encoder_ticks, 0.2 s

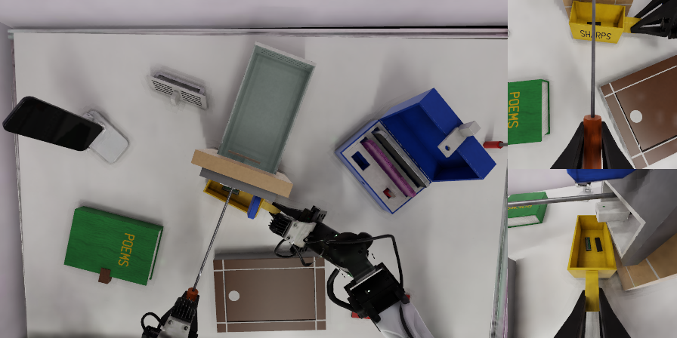R joints 35 127 66 27 -23 -15, 400 -29 33, 38 77 -52, 89 -45 -1, 16. L joints -57 85 50 -27 -20 -32, 234 146 100, 52 -18 -84, -36 -93 -2, 21. Camera 537 8 599, -8 2 -100, 0 -100 -2
2451,3498,2802,2353,1783,1880,16,1404,3012,2613,1737,1826,1689,21

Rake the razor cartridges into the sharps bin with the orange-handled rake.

2451,3498,2802,2353,1783,1880,0,1384,2984,2597,1732,1814,1663,10
